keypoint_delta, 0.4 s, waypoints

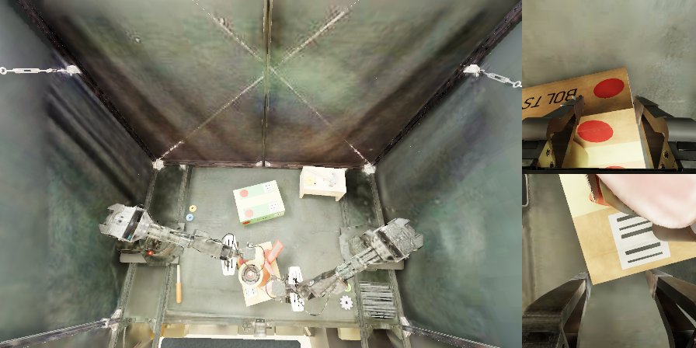R 104 1060 -7, -40 91 0, -2 -1 100, 52. L -105 1058 114, 24 97 0, -2 1 100, 54. Camera 1137, 1 90 44, 100 -1 0

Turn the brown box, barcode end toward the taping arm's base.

R506498561525498477486500461 L488499447478500508518500524
